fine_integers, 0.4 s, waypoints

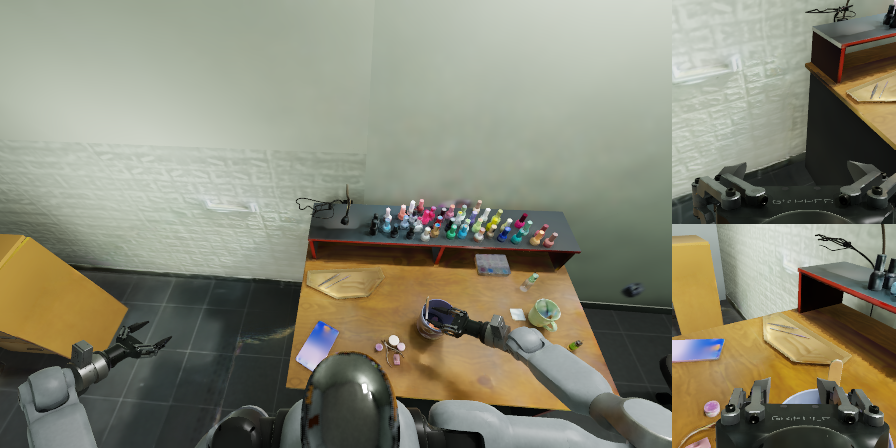R 384 -298 184, 51 75 -42, 82 -57 0, 48. L 307 589 284, 73 -39 -57, -47 -88 0, 102. Camera -69 2 1272, 62 2 -78, 0 -100 -3
38444,-29779,18378,-20333,-10686,-12901,4821,30721,58893,28395,25207,-6276,13200,10180

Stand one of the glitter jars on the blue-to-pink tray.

36747,-24514,18302,-20825,-14204,-9225,4884,30721,58893,28395,25207,-6276,13200,10180
